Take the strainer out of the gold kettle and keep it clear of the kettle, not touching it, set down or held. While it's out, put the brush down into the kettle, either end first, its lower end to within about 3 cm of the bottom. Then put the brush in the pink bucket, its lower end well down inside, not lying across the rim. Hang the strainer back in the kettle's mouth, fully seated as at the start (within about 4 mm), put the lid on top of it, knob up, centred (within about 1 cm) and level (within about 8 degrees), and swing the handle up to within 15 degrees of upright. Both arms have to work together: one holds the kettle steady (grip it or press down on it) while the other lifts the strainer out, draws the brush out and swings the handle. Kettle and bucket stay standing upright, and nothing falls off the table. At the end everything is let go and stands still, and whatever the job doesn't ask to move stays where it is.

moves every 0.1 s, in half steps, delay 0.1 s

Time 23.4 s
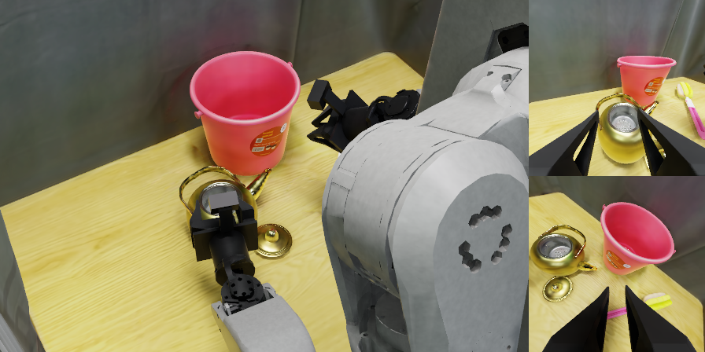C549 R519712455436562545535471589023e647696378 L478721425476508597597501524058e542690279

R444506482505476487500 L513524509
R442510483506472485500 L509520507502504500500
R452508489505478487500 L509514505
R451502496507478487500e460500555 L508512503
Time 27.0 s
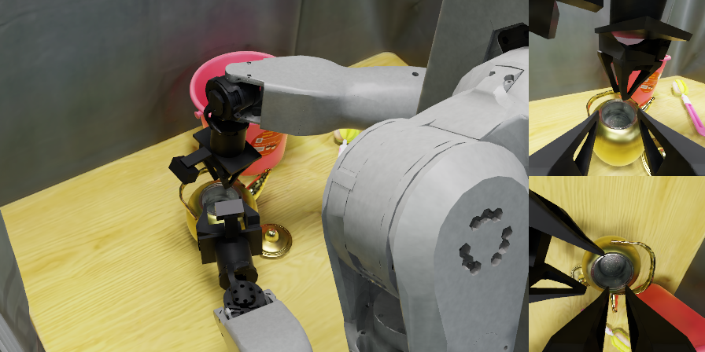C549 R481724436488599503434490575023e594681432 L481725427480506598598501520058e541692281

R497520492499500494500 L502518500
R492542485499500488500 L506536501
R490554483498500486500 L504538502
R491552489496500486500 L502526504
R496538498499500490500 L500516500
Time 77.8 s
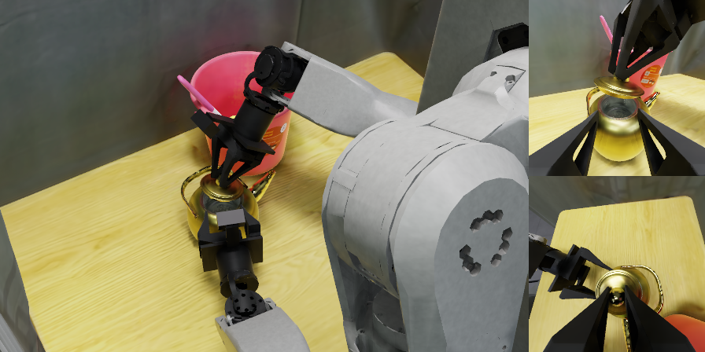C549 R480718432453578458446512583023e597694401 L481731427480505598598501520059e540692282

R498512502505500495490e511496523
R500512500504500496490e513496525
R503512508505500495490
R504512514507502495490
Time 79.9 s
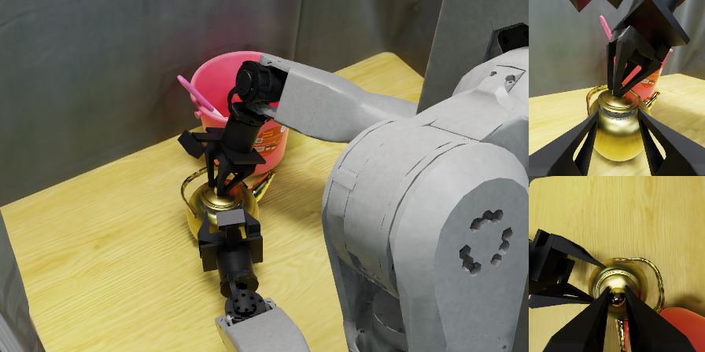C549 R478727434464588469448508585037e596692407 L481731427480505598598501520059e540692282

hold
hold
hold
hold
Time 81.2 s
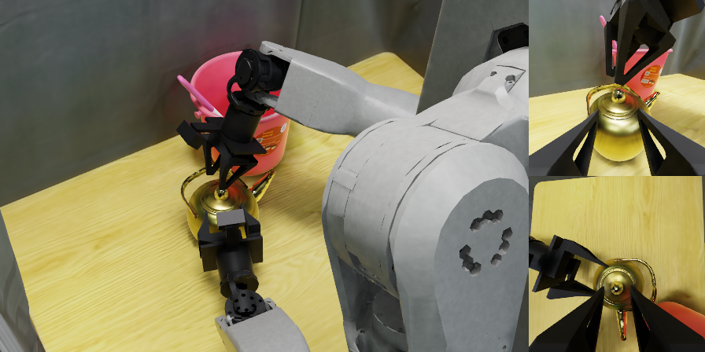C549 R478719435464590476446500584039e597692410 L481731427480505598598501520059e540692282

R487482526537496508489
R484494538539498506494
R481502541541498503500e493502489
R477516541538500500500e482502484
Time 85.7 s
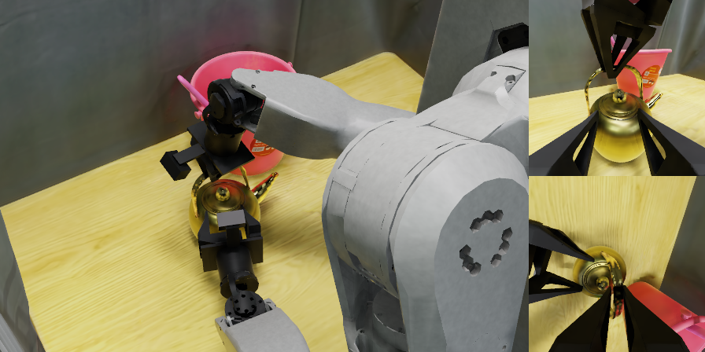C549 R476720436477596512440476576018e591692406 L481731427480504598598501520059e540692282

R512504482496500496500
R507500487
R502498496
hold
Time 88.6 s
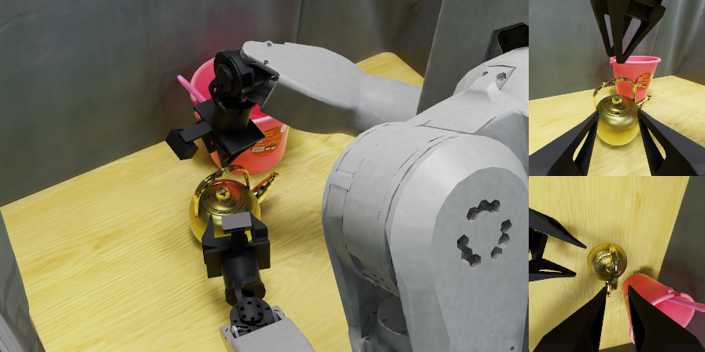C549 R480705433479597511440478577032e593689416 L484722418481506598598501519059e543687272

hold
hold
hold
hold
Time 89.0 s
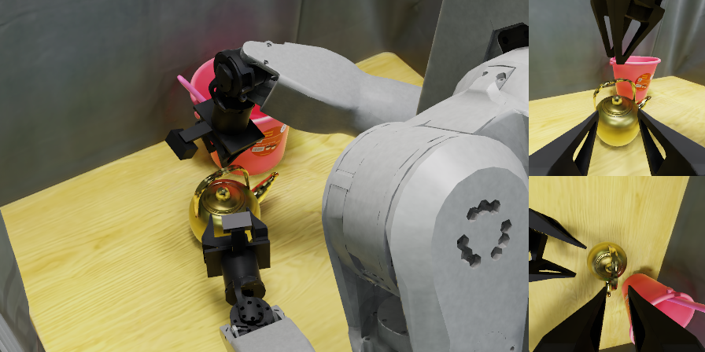C549 R480705433479597511440478577032e593689416 L484721418481506598598501519059e543687272

hold
hold
hold
hold
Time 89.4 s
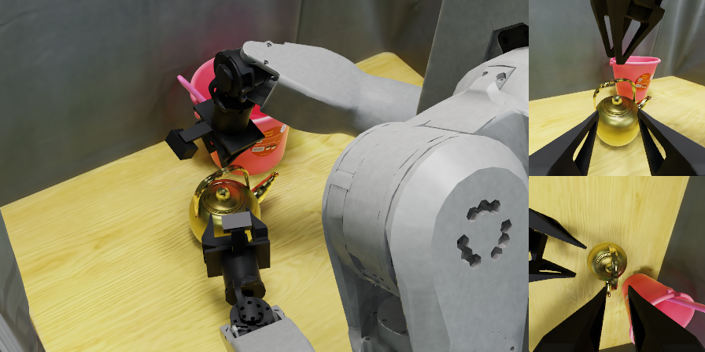C549 R480705433479597511440478577032e593689416 L484721418481506598598501519059e543687272

hold
hold
hold
hold
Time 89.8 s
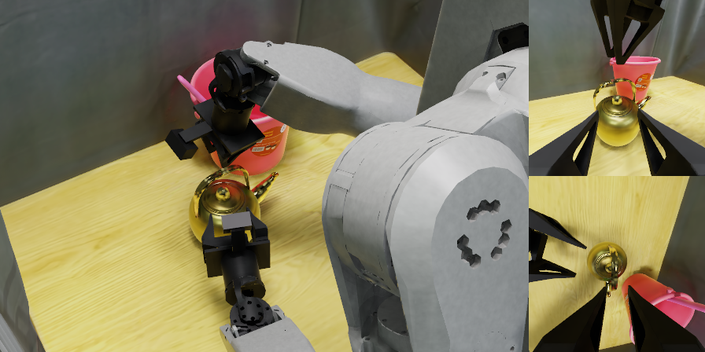C549 R480705433479597511440478577032e593689416 L484721418481506598598501519059e543687272

done
